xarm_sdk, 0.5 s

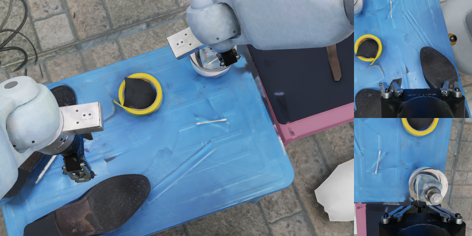R 494 -247 133, 14 -21 -97, 99 -6 15, 2. L 405 92 177, -6 -16 -99, -94 35 0, 70. Camera 123 54 1196, 26 -13 -96, -46 -89 0
right.set_servo_cartesian([493.9, -246.7, 133.1, 171.2, 11.6, 85.0])
right.set_gripper_position(17)
left.set_servo_cartesian([404.9, 91.5, 177.3, 179.9, -9.7, -110.3])
left.set_gripper_position(579)

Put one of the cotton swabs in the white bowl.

right.set_servo_cartesian([501.9, -241.2, 101.4, 171.4, 11.8, 84.7])
right.set_gripper_position(140)
left.set_servo_cartesian([405.1, 91.3, 177.4, 179.9, -9.7, -110.3])
